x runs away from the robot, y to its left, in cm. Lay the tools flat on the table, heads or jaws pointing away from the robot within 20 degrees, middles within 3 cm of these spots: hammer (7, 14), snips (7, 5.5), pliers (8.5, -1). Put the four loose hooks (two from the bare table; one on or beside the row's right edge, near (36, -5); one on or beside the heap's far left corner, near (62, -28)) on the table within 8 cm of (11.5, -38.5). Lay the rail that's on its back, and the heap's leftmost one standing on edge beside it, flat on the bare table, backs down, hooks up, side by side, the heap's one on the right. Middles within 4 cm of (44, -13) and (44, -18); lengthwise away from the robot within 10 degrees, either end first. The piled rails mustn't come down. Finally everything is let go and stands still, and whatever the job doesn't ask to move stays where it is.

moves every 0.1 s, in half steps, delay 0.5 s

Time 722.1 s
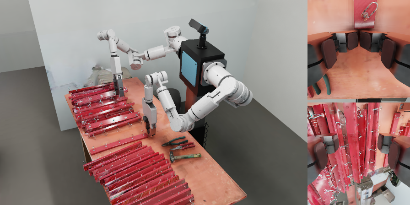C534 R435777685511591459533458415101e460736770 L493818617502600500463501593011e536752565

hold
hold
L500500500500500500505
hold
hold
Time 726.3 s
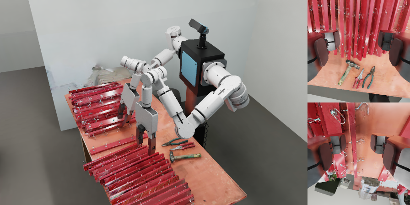C534 R443803637470595501544514411065e480732708 L487777543497600496443501582102e540726521

R500510500
R503508497e494494506
R505508493e493490502
R503506492500502500492
R506508489500502500493
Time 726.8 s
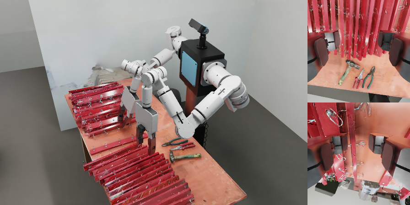C534 R443808637469595502544516412060e478731710 L487777543497600496443501582101e540726521

R507508486500502500496
R507508486500504500495
R506506489
R508504490498502499500
R506504489
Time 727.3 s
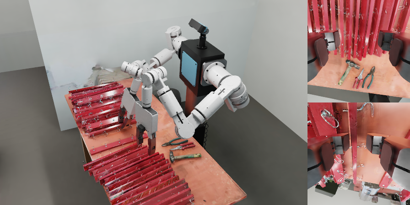C534 R443810636469595502543516411051e478730710 L487777543497600496443501582101e540726521

R506504489496502499500
R505504491
R505506493499502497493
R505504493499502497495
R504504495498502499507
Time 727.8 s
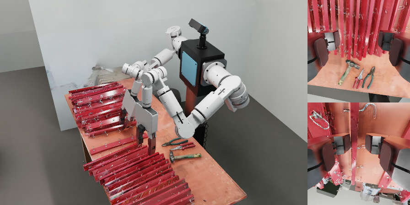C534 R444812633469595502541515410045e480730707 L487777543497600496443501582101e540726521

R502504494
R502502494
R501502496
R502502494498500499500
R503502497
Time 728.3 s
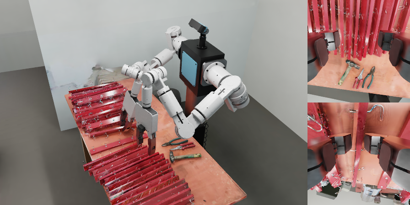C534 R446813631471596501539513409039e481730707 L487777543497600496443501582101e540726521

R503502499
R501502496
R501502496
R501502496498502499500
R501502496
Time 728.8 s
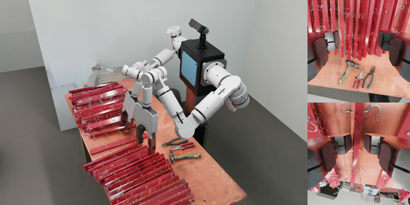C534 R446814629471596500539512409039e481729707 L487777543497600496443501582101e540726521

hold
R501502498500500500486
R501502498500500500486
R503502497500498500492
R501502498498498499488
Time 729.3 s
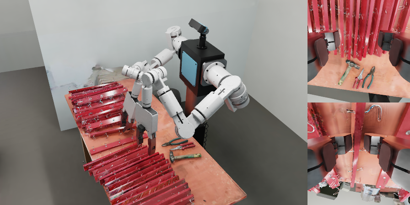C534 R447814629471596499539511408039e481730707 L487777543497600496443501582101e540726521

R501502498
R501502498500500500507
hold
R500500500500500500505
hold
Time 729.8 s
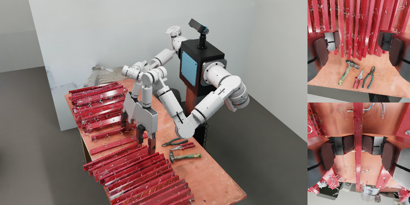C534 R447814628472596499539510408011e481730707 L487777543497600496443501582101e540726521

R503500499500500500506
hold
R500500500500500500505
hold
R500500500500500500505
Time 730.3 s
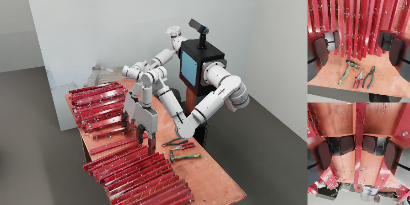C534 R448815628472596498539510408012e481730707 L487777543497600496443501582101e540726521

hold
hold
hold
hold
hold
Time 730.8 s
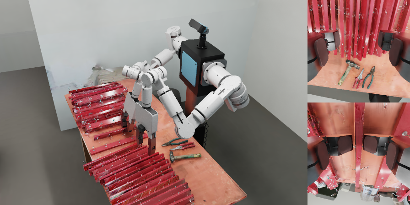C534 R448815627472596498539510408013e481730707 L487777543497600496443501582101e540726521

hold
hold
hold
hold
hold
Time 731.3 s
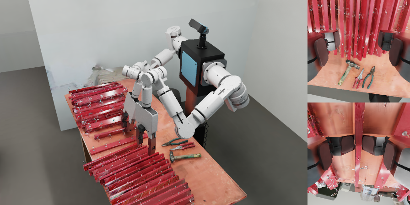C534 R448815627472596498539510408013e481730707 L487777543497600496443501582101e540726521

hold
hold
hold
hold
hold
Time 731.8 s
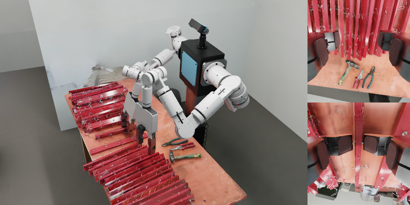C534 R448815627472596498539510408013e481730707 L487777543497600496443501582101e540726521

hold
hold
hold
hold
hold
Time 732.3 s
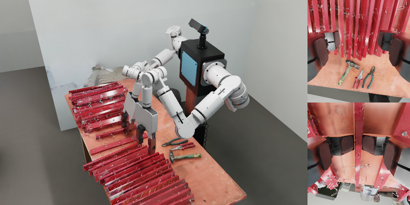C534 R448815627472596498539510408013e481730707 L487777543497600496443501582101e540726521

hold
R500500500500500500505
hold
R500500500500500500506
hold
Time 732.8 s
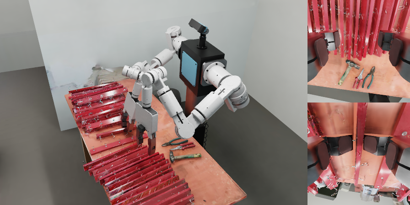C534 R448815627472596498539510408013e481730707 L487777543497600496443501582101e540726521

R500500500500500500507
hold
hold
hold
hold
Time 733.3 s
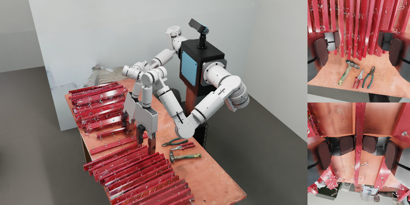C534 R448815627472596498539510408012e481730707 L487777543497600496443501582101e540726521

hold
hold
R500498500
R502500501
R500500500500500500505
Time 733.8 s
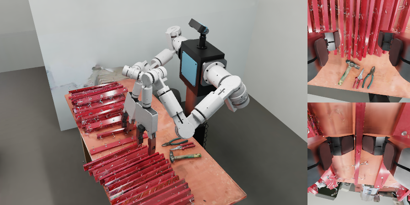C534 R448814627472596498539510408013e481730707 L487777543497600496443501582101e540726521

hold
R500500500500500500506
hold
hold
hold
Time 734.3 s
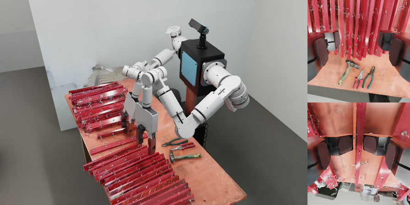C534 R448814627472596498539509408012e481730707 L487777543497600496443501582101e540726521

hold
hold
hold
hold
hold
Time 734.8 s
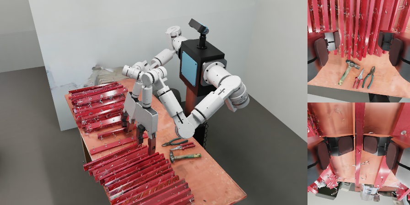C534 R448814627472596498539509408011e481730707 L487777543497600496443501582101e540726521

hold
hold
hold
hold
R500500500500500500505
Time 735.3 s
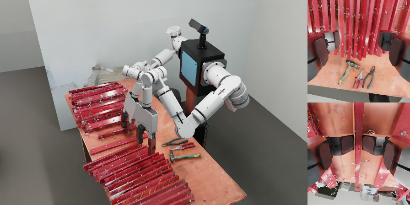C534 R448814627472596498540510409013e481730707 L487777543497600496443501582101e540726521

hold
R500500500500500500505
hold
R500500500500500500506
hold
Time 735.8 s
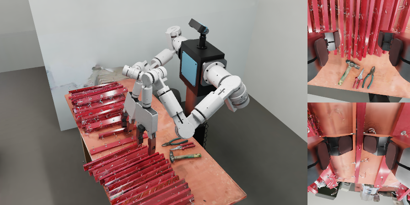C534 R448814627472596498539509408012e481730707 L487777543497600496443501582101e540726521

R500500500500500500505
hold
R500500500500500500507
hold
hold
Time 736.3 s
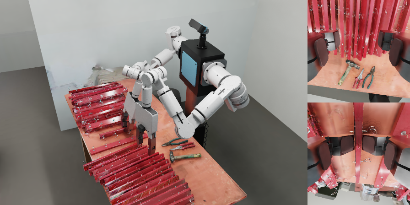C534 R448814627472596498539510409013e481730707 L487777543497600496443501582101e540726521

hold
R500500500500500500506
hold
R500500500500500500507
hold
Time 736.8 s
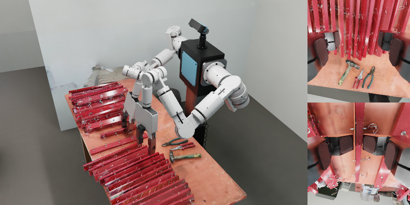C534 R448814627472596498539510408012e481730707 L487777543497600496443501582101e540726521

R500500500500500500507
hold
hold
hold
R501500496489500490500
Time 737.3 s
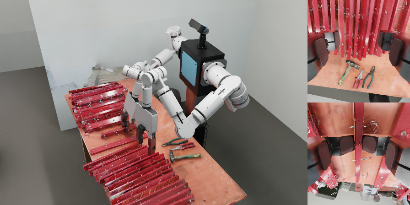C534 R448814627472596498539510408012e481730707 L487777543497600496443501582101e540726521

R503498492480500480500
R498498495477500475500
R498500493475500474500
R498500495475500476500
R498500493477500477500
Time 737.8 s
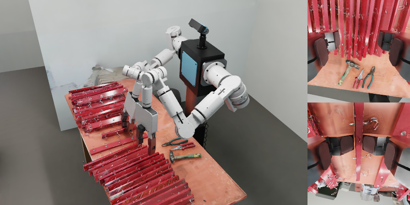C534 R448814627473596496540508408012e480731708 L487777543497600496443501582101e540726521

R500500489476500479500
R500500487474500478500
R500502487474498478500
R500500500500500500505
R500500500500500500500
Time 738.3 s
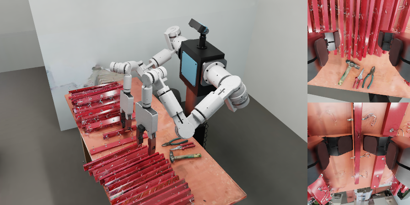C534 R449814624494597476540480410013e473739723 L487777543497600496443501582101e540726521

R501502515507500505506
R498500512
hold
hold
hold
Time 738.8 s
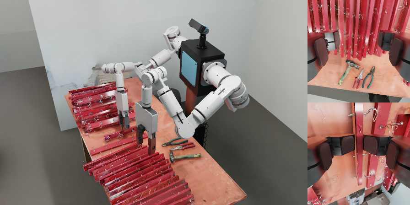C534 R449813621508591459537459417013e472746733 L487777543497600496443501582101e540726521

hold
hold
hold
hold
hold
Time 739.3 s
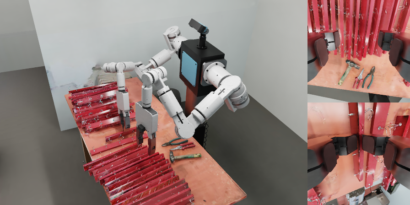C534 R450812621507591460538460417012e472745732 L487777543497600496443501582101e540726521

R499492502500500500533
R499480504500500500534
R498474506500500500540
R496472505500500500540
R497482503500500500538
R497494501500500500520
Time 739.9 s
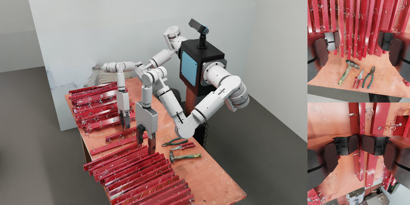C534 R450812621507591460538461416023e472745732 L487777543497600496443501582101e540726521

R500500500500500500506
hold
hold
R504508495505498498480
R509518488512496496480
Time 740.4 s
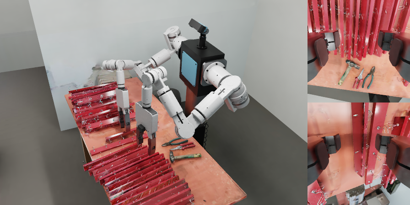C534 R449808623507592461539461416097e470742731 L487777543497600496443501582101e540726521

R507512492507498498507
R510512491507496498480
R510520489512494496480
R505510491508498496500
R500500500500500500500
R500500500500500500500
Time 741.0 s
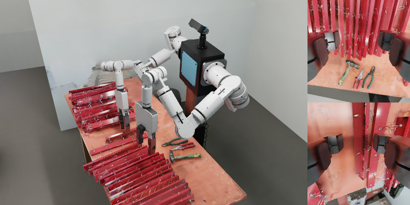C534 R450810622509593465539464415082e470739728 L487777543497600496443501582101e540726521

R496508505
hold
hold
hold
hold
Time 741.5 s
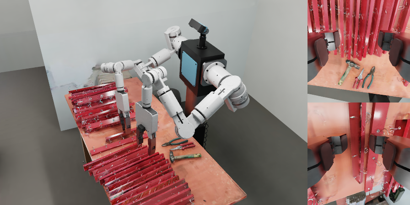C534 R450811621511594468539467414061e471736724 L487777543497600496443501582101e540726521

hold
hold
hold
hold
hold
